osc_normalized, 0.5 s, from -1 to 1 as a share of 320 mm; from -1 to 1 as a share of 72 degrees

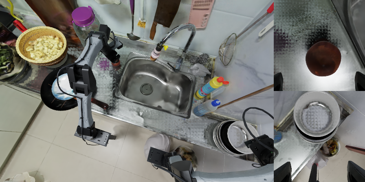R 146 -465 319, 29 -35 -89, -75 -67 2, 68. L 511 280 90, 26 -10 -96, -46 -88 -4, 88. Camera 48 -38 819, 35 11 -93, 30 -95 0

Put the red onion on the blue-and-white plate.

[0.000, 0.000, 0.000, 0.000, 0.000, 0.000, -0.40, 0.001, 0.002, 0.001, 0.000, 0.001, 0.004, -0.80]
